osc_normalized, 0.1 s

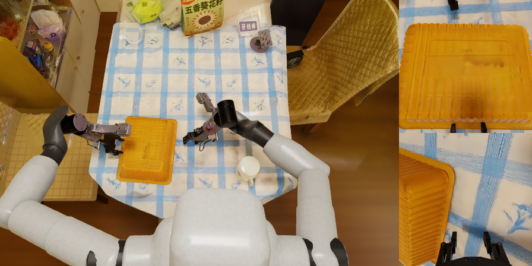R 416 56 29, -8 49 -87, 15 -86 -49, 46. L 398 341 29, -1 -41 -91, -100 4 0, 45. Camera 33 38 1174, 34 -1 -94, -1 -100 1

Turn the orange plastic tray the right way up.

[0.002, 0.000, 0.000, 0.000, 0.000, 0.000, -0.26, -0.023, -0.062, -0.003, 0.002, 0.001, 0.046, -0.25]
